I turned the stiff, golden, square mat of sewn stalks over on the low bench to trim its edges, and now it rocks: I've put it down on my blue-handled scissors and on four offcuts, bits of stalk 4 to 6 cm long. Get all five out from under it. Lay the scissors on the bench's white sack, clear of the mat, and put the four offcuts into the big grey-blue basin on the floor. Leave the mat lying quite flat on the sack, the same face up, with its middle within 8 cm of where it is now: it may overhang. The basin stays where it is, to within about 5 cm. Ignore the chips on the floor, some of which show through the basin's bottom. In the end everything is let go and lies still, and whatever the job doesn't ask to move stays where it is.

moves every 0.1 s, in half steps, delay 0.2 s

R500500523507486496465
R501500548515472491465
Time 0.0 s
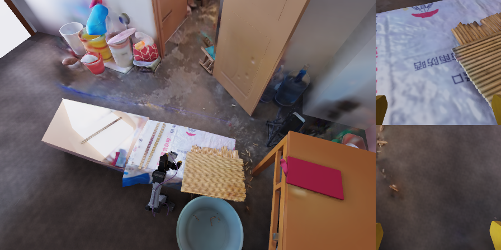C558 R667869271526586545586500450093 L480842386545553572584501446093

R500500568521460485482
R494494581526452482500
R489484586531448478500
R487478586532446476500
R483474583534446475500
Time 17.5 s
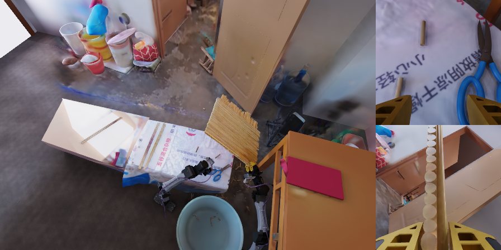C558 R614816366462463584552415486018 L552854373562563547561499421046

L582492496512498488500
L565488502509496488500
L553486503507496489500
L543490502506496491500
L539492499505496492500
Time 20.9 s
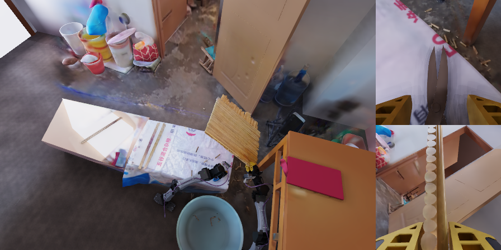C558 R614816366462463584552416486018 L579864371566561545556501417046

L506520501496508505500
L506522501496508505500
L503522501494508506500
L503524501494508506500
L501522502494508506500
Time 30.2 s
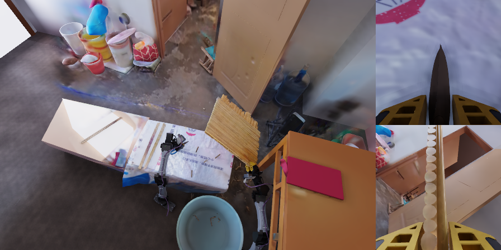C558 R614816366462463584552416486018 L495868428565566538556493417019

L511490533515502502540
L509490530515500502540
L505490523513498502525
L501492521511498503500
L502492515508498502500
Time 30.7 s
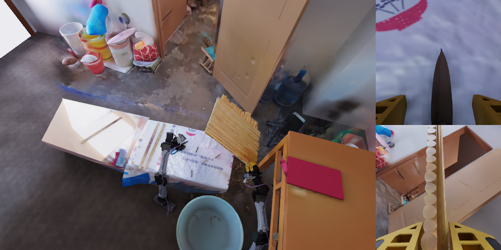C558 R614816366462463584552416486018 L496868430566565539555495416058

L502490508507498500500
L502490503
L503490501
L502490499
L503490498
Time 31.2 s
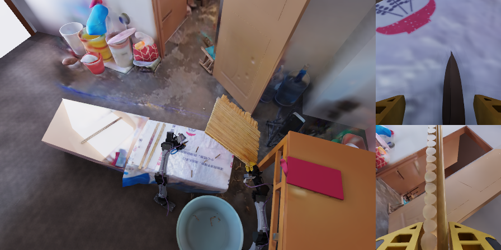C558 R614816366462463584552416486018 L495868432564565542556498417059

L503490498
L503490498
L503490498
L503490498
L502490496
L502492496
L502492496
L502492496
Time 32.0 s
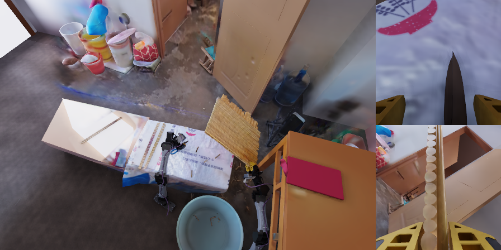C558 R614816366462462584552416486018 L495868433564565542556499417059

L501492494
L501492494
L501492494
L499462479508502498500
L498432466517502497500
L500400443523498495500
L505374424527496495500
L525392422518484498500
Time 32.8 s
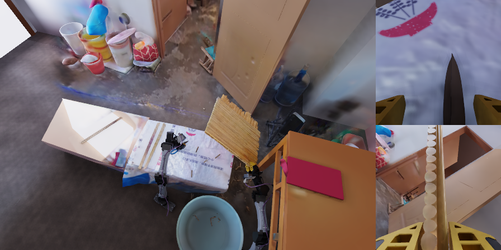C558 R614816366462462584552416486018 L495864431564562545556501417059

L540426431504470502500
L528466462496470505500
L523492481489460505495
L519502489485450507495
L526500482484442505490
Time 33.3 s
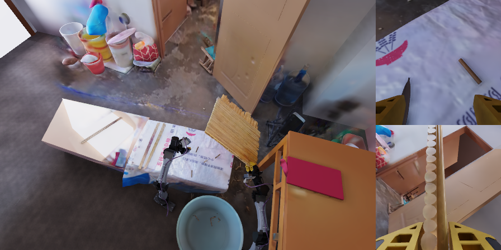C558 R614816366462462584552416486018 L507849416563558551560504420058

L535498474488442503491
L526500482491438501494
L514502492494438501500
L502500499497444502500
L495506510499452506500
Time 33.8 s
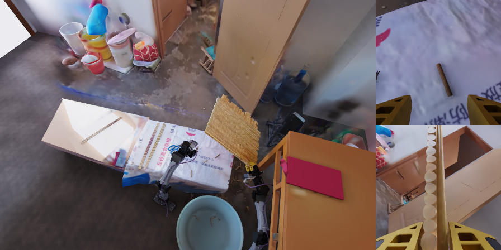C558 R614816366462462584552416486018 L520852409549565558578497437047

L494514520500460507500
L494526525499468510500
L496528524499474510500
L496524521499478510500
L497524518499480510500
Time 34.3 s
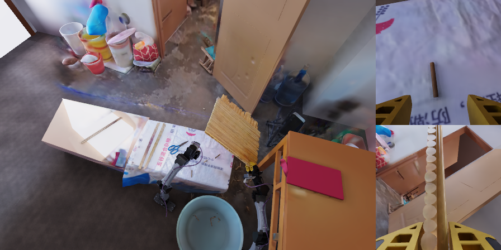C558 R614816366462462584552416486018 L522853407539566564587496451047

L500526519499482510500
L499524517499482510500
L496518517502484511500
L492516517502486511500
L488512519502488511500
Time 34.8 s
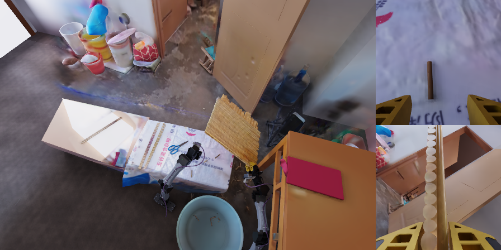C558 R614816366462462584552416486018 L525856408535567565589496456047

L487510517502488511500
L487510517502490511500
L487508517502490508500
L489504513502492508500
L492500510503494505500
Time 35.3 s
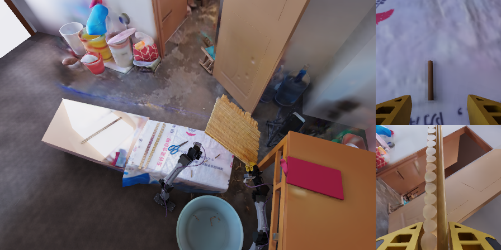C558 R614816366462462584552416486018 L524857409532568566591498458047

L494500506
L497500502
hold
hold
hold
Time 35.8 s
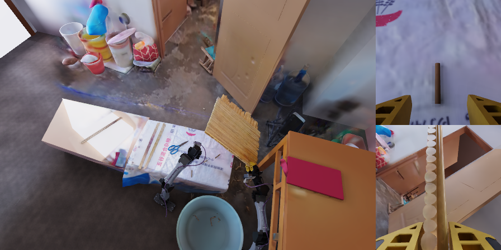C558 R614816366462462584552416486018 L523857410528568568592501461047

L507516515
L511528526
L515536533
L518540533
L517536532
L514528527
L514520522501502494500
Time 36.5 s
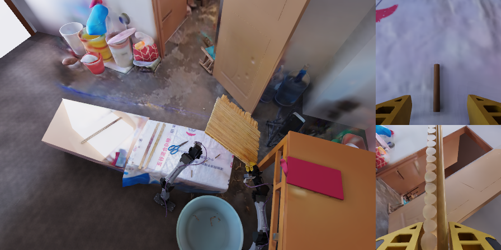C558 R614816366462462584552416486018 L525863412527570567592502461047

L511510519503502493500
L509512515504502495500
L508518514
L506520510
L506510510503504493500
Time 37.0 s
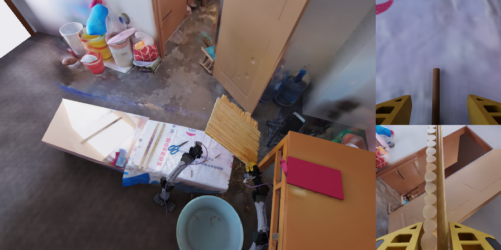C558 R614816366462462584552416486018 L526867414526570566592502462047

L501504506502504496500
L496504500
L493504497499504498495
L493504497499504498495
L493504497499504498490
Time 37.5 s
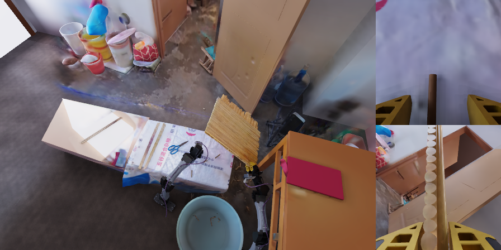C558 R614816366462462584552416486018 L527868416528568568592500462045

L492504495497504499490
L490504495498504501490
L492504495497502502490
L496504493497502502490
L499504494497502502490
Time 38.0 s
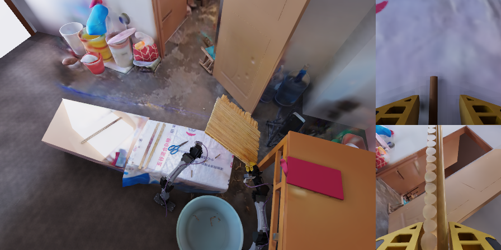C558 R614816366462462584552416486018 L527868417529567568592500461028

L500504493497502502490
L500504493497502502490
L501504494498500501491
L500504496498500501493
L501504497498500501495
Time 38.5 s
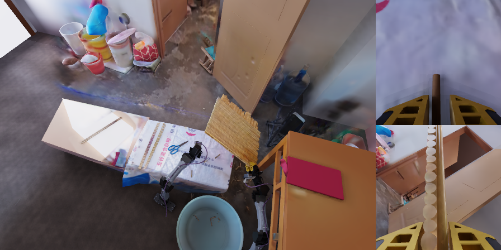C558 R614816366462462584552416486018 L526868416529568568592500461010

L502504496498500501495
L501504497498500501495
L501504497498500501495
L501504497498500501505
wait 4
L493478493504500495500
L485454483509500492500
L480422460516502488500
L480392440522504482500
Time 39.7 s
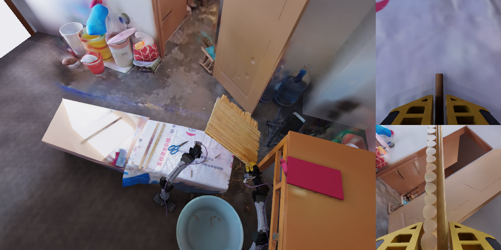C558 R614816366462462584552416486018 L525868415529568567592500461006

L496386428528506481500
L513396422529508482500
L522420425525508487500
L514446458520500490500
L512458462518498491500
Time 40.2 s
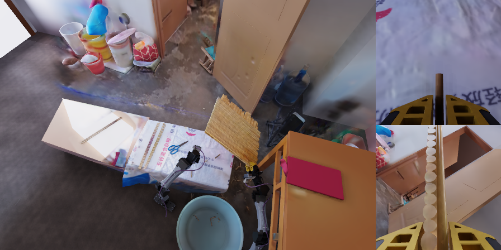C558 R614816366462462584552416486018 L526855399538562568588499452006

L514458454518500491500
L518450437519504489500
L513444452519502486500
L507444454518500484500
L509450450519502486500
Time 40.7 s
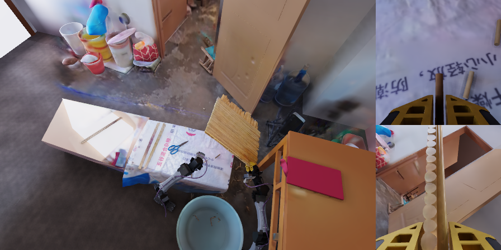C558 R614816366462462584552416486018 L531855385542562566583503444006

L515456437519506486500
L513456452517504485500
L508454455516502483500
L507454451517504482500
L510458435516508483500
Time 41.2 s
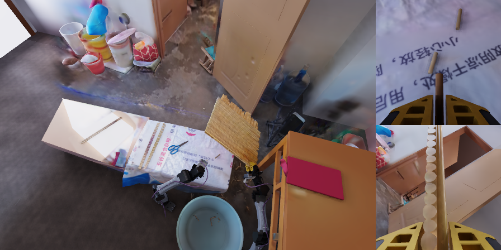C558 R614816366462462584552416486018 L534854372548560564577506436006

L507456451515504482500
L505456455514504480500
L505462450514504480500
L508464436514510480500
L508460453511506479500
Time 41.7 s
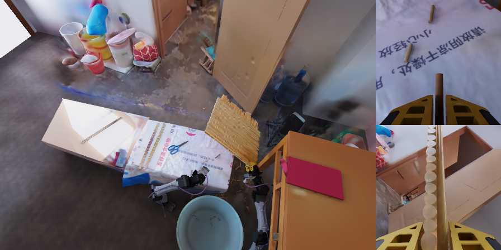C558 R614816366462462584552416486018 L536854358555559560569509428006

L508460455510506478500
L509464450509508476500
L510468433509512476500
L512460450508508474500
L517460455506506471500
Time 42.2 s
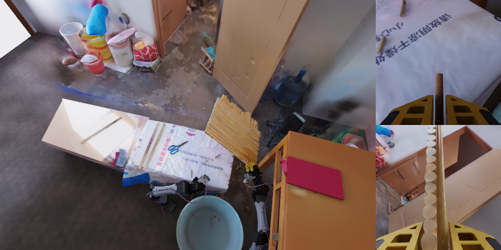C558 R614816366462462584552416486018 L538856342562559552556513418006

L521464450503508470500
L521470435503514470500
L521462450500510469500
L524466455498510471500
L528470450496512470500
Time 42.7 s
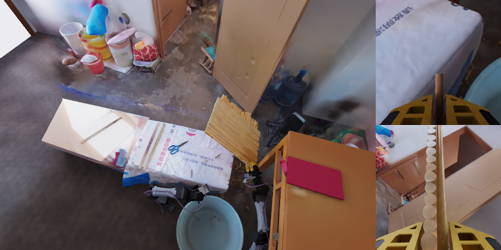C558 R614816366462462584552416486018 L539860328569558543543514411006

L531482436495516473500
L529474447495512473500
L534478449492514472500
L541486444490516473500
L546502430489522478500
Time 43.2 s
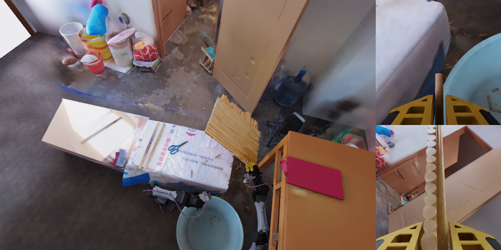C558 R614816366462462584552416486018 L541864318574558535533514407006

L540488443490518476500
L548494445489518478500
L556506442489520481500
L561520432490524483500
L558512441490520483500
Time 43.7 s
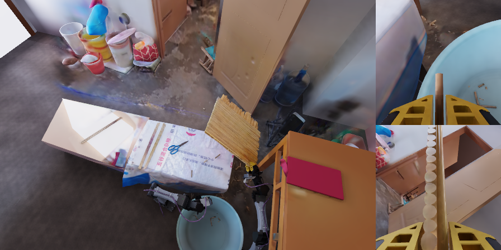C558 R614816366462462584552416486018 L544871309577559525522511403006

L559516440490520483500
L563514438489522481500
L568526430487524482500
L561514442490520483500
L562514441489522481500
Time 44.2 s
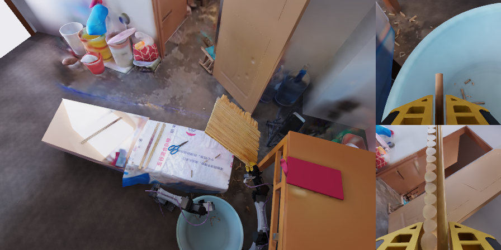C558 R614816366462462584552416486018 L550882300577562513510509401006

L565512437487524480500
L569524429487528480500
L561514442490524480500
L558514438489526478500
L561512435488528477500
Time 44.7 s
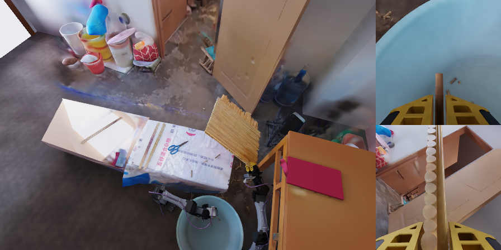C558 R614816366462462584552416486018 L556893292576565502497506400006

L566524427485532476500
L557516439489526478500
L551518441489526478500
L551514438488526477500
L553528433488530477500
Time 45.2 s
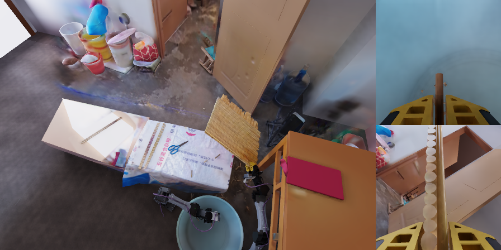C558 R614816366462462584552416486018 L561904284574566489483503401006

L545520444490524480500
L539524448491522482500
L538526451491522482500
L537542449493522485500
L530534458494518487500
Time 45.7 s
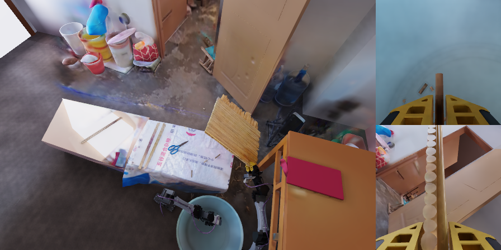C558 R614816366462462584552416486018 L564915277572566479471500404006

L525536464495514489500
L523534469495512489500
L523540472496510490500
L519542477497508495500
L518532480497506495500
